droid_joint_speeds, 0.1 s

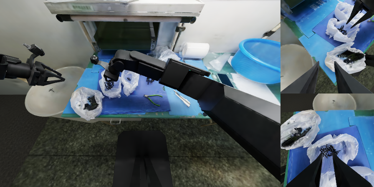R joints -58 -1 72 -77 -56 16 60, 523 207 106, 6 62 -79, 100 -8 1, 27. L joints 66 -88 -79 99 79 -32 -40, 479 409 171, 41 -39 -82, -70 -72 0, 40. Torso joints 17. Base. Camera 219 23 463, 49 -1 -87, -1 -100 0

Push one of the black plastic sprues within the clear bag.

[0.08, -0.09, 0.07, 0.15, 0.09, 0.02, -0.13, 0.79, 0.00, 0.00, 0.00, 0.00, 0.00, 0.00, 0.00, 0.60, 0.000, 0.000, 0.000, 0.00]
